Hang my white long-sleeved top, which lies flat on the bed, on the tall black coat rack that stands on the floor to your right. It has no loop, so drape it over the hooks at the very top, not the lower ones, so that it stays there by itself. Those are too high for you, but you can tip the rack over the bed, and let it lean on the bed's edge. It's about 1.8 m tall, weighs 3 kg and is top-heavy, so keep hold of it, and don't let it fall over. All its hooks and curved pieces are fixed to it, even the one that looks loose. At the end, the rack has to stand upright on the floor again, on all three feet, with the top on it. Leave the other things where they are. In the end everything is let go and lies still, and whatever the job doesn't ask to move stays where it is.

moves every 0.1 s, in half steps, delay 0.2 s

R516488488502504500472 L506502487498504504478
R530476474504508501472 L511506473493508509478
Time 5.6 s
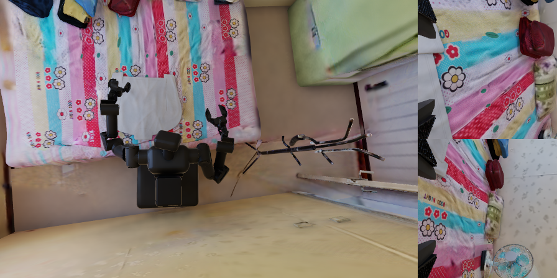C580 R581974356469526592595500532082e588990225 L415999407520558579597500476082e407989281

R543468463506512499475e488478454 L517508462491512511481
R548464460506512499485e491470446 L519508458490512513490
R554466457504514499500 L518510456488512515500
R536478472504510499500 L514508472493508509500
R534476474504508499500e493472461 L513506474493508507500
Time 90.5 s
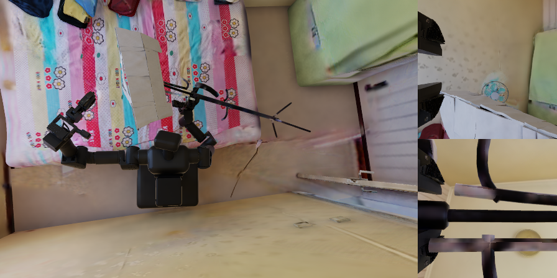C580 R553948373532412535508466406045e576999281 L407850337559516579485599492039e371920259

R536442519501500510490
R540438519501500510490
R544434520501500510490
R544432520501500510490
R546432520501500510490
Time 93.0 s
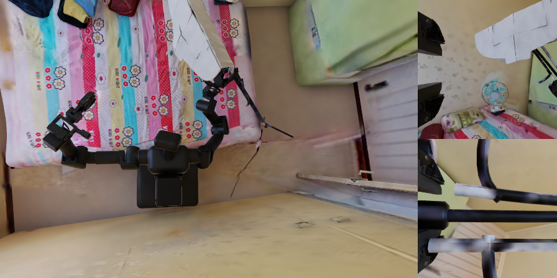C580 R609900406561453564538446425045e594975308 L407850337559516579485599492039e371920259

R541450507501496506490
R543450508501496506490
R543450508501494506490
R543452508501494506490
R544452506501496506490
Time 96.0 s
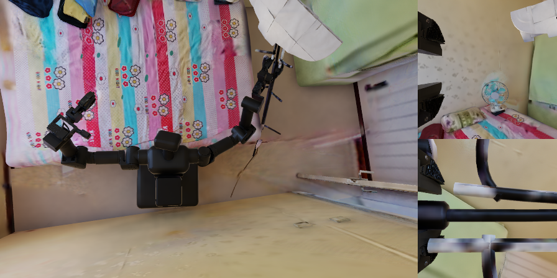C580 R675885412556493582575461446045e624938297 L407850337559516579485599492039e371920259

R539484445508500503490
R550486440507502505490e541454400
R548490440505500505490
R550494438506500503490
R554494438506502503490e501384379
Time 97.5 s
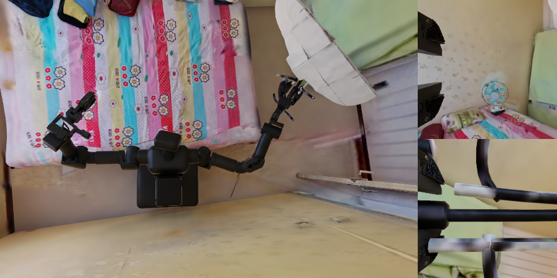C580 R703877371555484582578475442045e631910244 L407850337559516579485599491039e371920259

R557506435505502507490e497512475
R559508433505504507490e497514477
R557508433505502509490
R547510446503502508490
R547510446505502509490
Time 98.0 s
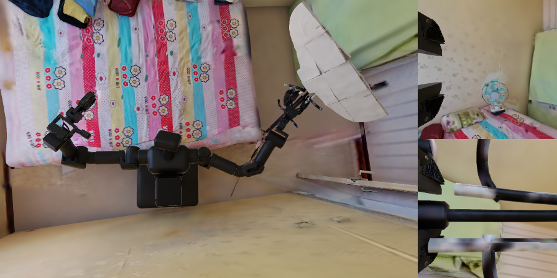C580 R714876356556482581578480441045e629911237 L407850337559516579485599491039e371920259

R543512447505500507490
R536512458503500506490
R535512462503502506490
R530512468503500506490
R528512469501500506490
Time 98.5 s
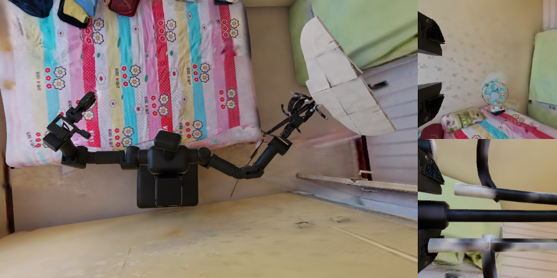C580 R722876345557481580578484440045e628912234 L407850337559516579485599491039e371920259

R521512478501500506490
R519512480
R516512482
R518512482
R518512482501502506490
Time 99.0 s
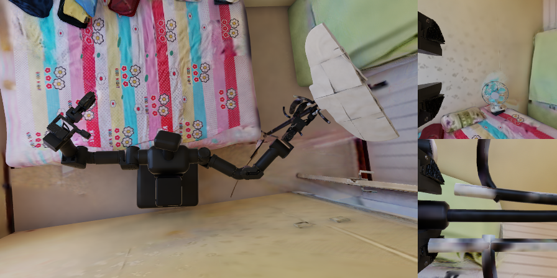C580 R725876340557480579579486440045e628913233 L407850337559516579485599491039e371920259

R516512486501502506490
R514512488
R514510488
R514510486
R514510488
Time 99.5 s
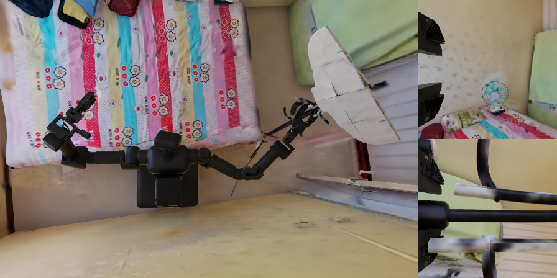C580 R727877338558480579578487439045e628913232 L407850337559516579485599491039e371920259

R509510493
R507510495
R507510495
R506510497
R506510497
R506510499
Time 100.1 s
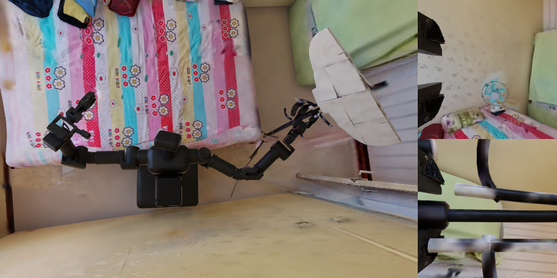C580 R728877336558480579578487439045e628913232 L407850337559516579485599491039e371920259

R502508500
R500508502
R499506504
R499506504
R499506504
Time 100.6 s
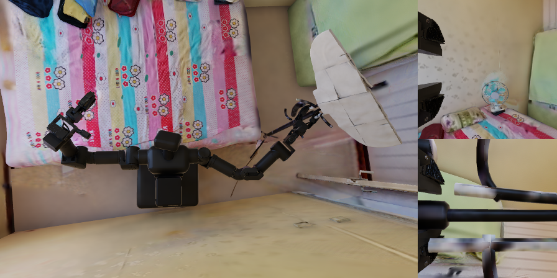C580 R729877335559480579578488439045e628913232 L407850337559516579485599491039e371920259

R499506504
R499506504
R506508501
R514508498500498502490
R525510495501500504490
R531510492
R539512491499500504490
R544512489499500506490
R550514486499500506490
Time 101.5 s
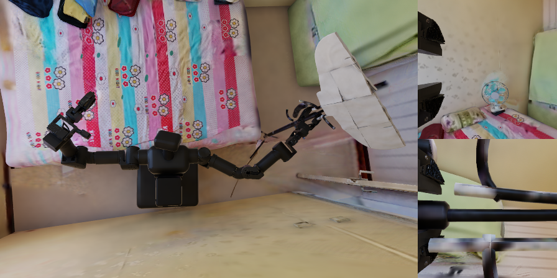C580 R734877333559480579578490439045e629913235 L407850337559516579485599491039e371920259

R552514485501500506490
R534512490
R527512493
R526512499498498504490
R529510498
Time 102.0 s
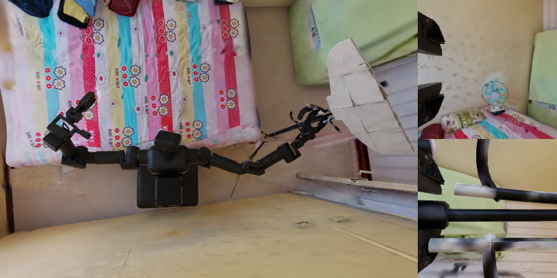C580 R745878329560481578579494438045e631913243 L407850337559516579485599491039e371920259

R527510493499500504490
R521510495
R516508498
R512508502
R510508503
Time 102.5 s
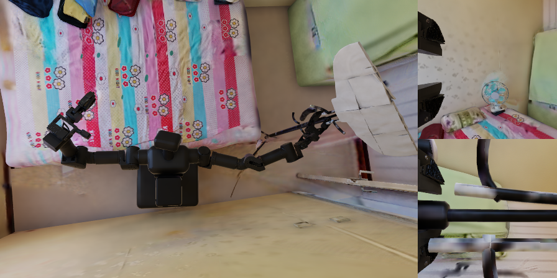C580 R751879327559482578579495439045e633913252 L407850337559516579485599491039e371920259

R510508501500500502490
R510508501
R512508500
R508508501
R506508499
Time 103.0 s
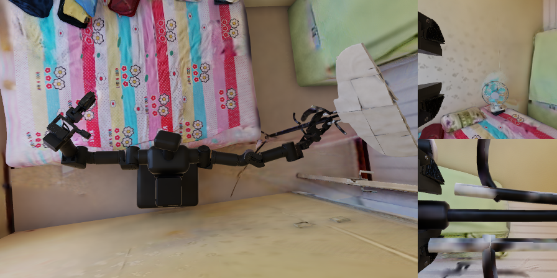C580 R753880327559482579579496439045e633911260 L407850337559516579485599491039e371920259

R506508499
R506508497e501502492
R504508497e502504488
R504508497e502504486
R504508497e502504484
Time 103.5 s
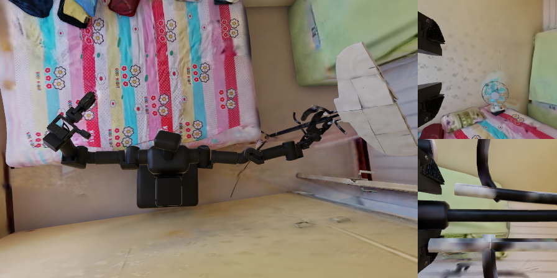C580 R753880327559482579580495440045e632911264 L407850337559516579485599491039e371920259

R504506497e502504484
R504506499e502504484
R504506499e502502486
R506506497e502500488
R506506497e500500488
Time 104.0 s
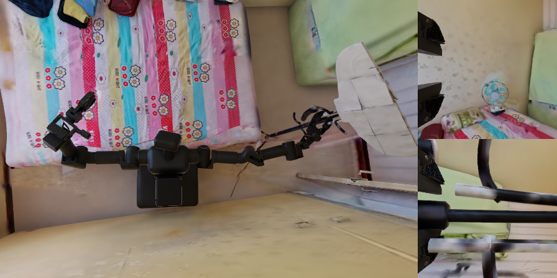C580 R753880327559483579580495440045e632911264 L407850337559516579485599491039e371920259

R504506497e500500488
R504506497e500498488
R503506494
R501506490
R500506486500502502514
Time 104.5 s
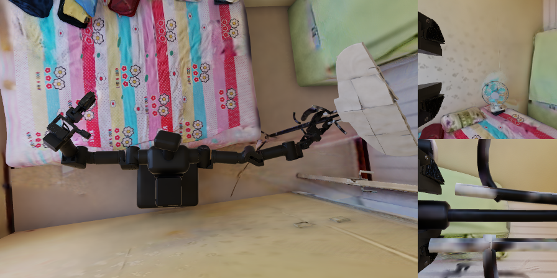C580 R753880327559482579580496440045e632911263 L407850337559516579485599491039e371920259

R500506486
R499508490e504518456
R496508498500502500496e503518462
R496508503e503512474
R498512504
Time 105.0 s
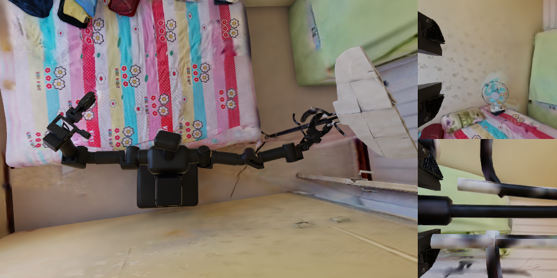C580 R753881324560483578579496439056e633913258 L407850337559516579485599491039e371920259

R497514496
R493514489
R486518480
R481520473
R472524466
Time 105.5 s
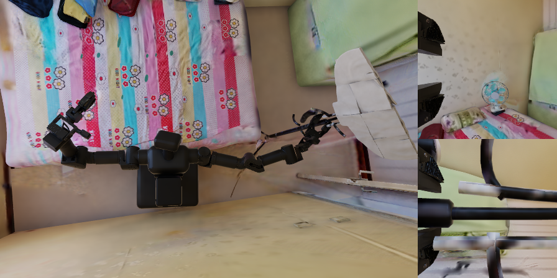C580 R752881322560481578579496439050e633916250 L407850337559516579485599491039e371920259

R469530456
R469538440496504503512
R466550437493504505512
R467516459500502500510
R459510473
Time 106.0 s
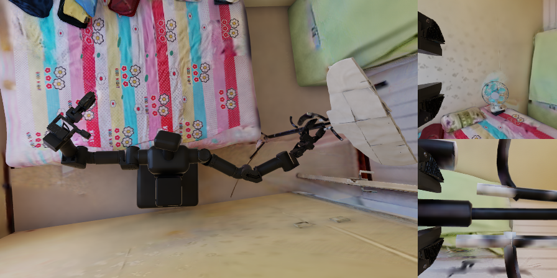C580 R743887313560484579579497439053e629921232 L407850337559516579485599491039e371920259

R447516471
R462510469
R460510479
R454514480
R459514473
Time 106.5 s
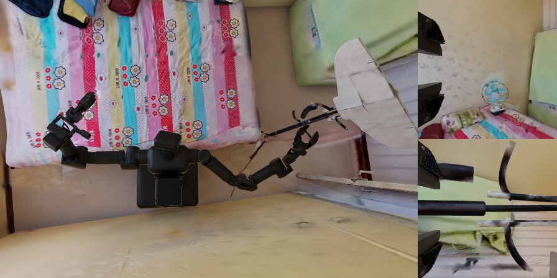C580 R733892306560485579579497439060e621926216 L407850337559516579485599491039e371920259

R474504487
R479500489
R480500485e486524484
R480502481e486524484
R482498486
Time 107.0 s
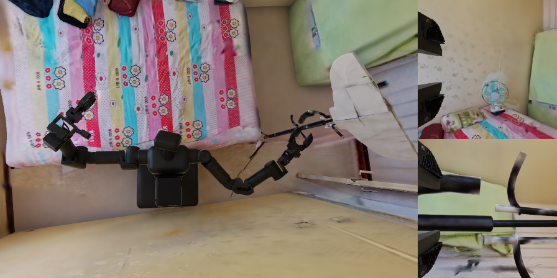C580 R726896302560485579579497439060e617930210 L407850337559516579485599491039e371920259

R485498488
R487498490
R489496489
R489496489
R489496489
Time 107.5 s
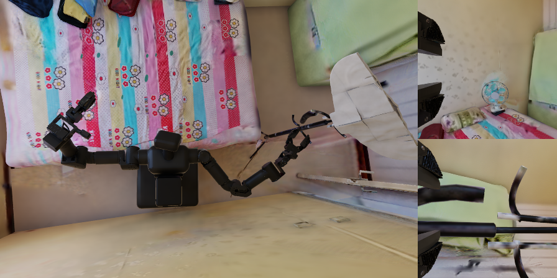C580 R723898300560485579579497439060e614933207 L407850337559516579485599491039e371920259

R491496491
R495492491
R499492494
R501492494
R499490494
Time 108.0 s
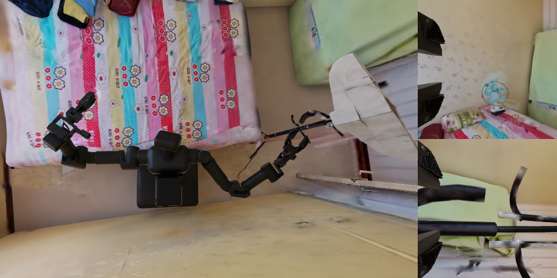C580 R721899299560485579579497439060e613933206 L407850337559516579485599491039e371920259

R499490492
R499492494
R501496496
hold
hold
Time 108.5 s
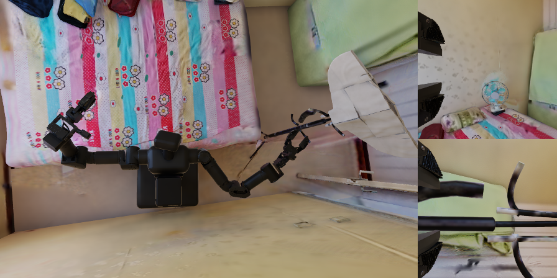C580 R721898298560484578579497439060e612934205 L407850337559516579485599491039e371920259

hold
hold
hold
hold
hold
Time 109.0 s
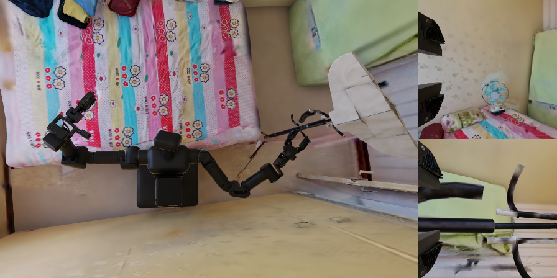C580 R721898298560484578579497439060e612934205 L407850337559516579485599491039e371920259

hold
hold
hold
hold
hold
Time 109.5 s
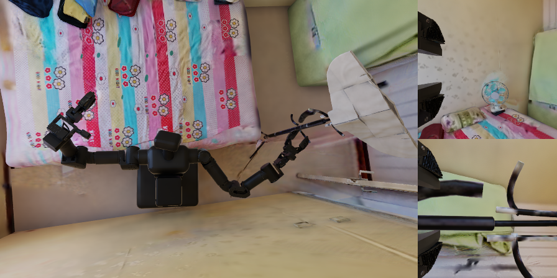C580 R721898298560484578579496439060e612934205 L407850337559516579485599491039e371920259

hold
hold
hold
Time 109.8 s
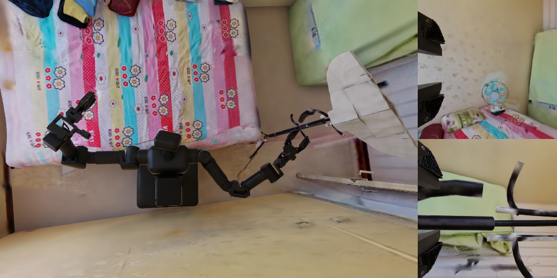C580 R721898298560484578579496439060e612934205 L407850337559516579485599491039e371920259

hold
hold
hold
hold
hold
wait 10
done
